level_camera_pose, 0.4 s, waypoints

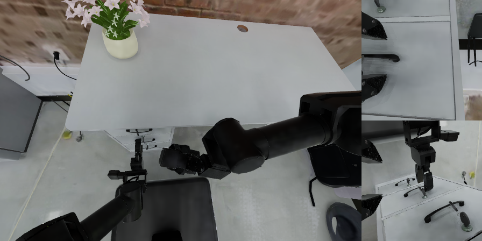R 24 581 82, -44 86 24, 20 -17 97, 25. L -145 783 181, -9 38 92, -3 -92 38, 26. Camera 413, 11 91 39, 99 -12 0
R506645271456586524520483597025 L464696295491538592497408538026

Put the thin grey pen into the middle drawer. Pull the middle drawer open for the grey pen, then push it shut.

R506645271455586524520483596082 L464695290492538592497407537030
